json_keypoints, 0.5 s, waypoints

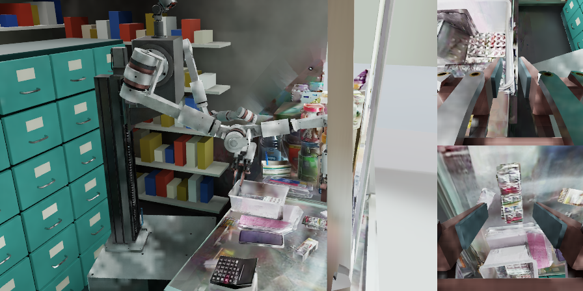R 735 -346 138, 1 1 -100, -47 -88 -1, 61. L 398 -143 90, -21 -64 -74, -95 31 0, 22. Base. Camera 387 -1648 811, -5 94 -34, 100 5 0
{"right": {"points": [733.2, -347.4, 258.1, 753.7, -310.6, 138.6, 715.6, -382.0, 137.5]}, "left": {"points": [422.8, -67.0, 179.5, 377.6, -136.6, 90.3, 417.6, -149.7, 90.2]}, "base": [0.0, 0.0, 0.000]}

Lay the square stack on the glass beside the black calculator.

{"right": {"points": [734.3, -348.5, 258.3, 754.4, -310.5, 139.1, 715.4, -382.1, 137.6]}, "left": {"points": [422.4, -69.9, 177.4, 380.8, -139.6, 87.3, 414.1, -150.6, 87.2]}, "base": [-0.1, 0.0, 0.000]}
